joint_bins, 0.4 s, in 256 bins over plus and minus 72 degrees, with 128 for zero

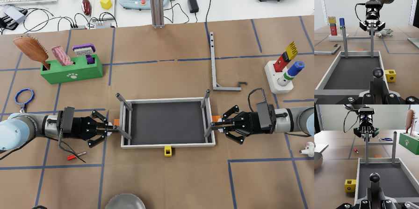R joints 61 -78 129 -84 -30 -152, 412 -181 139, 4 96 -27, 100 -4 1, 13. L joints -65 -104 -128 -96 31 150, 415 164 138, -1 -96 -26, -100 1 1, 13. Camera 203 -18 813, 41 4 -91, -2 -100 -6

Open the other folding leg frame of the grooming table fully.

127 128 128 129 127 127 0 129 128 128 127 129 129 0
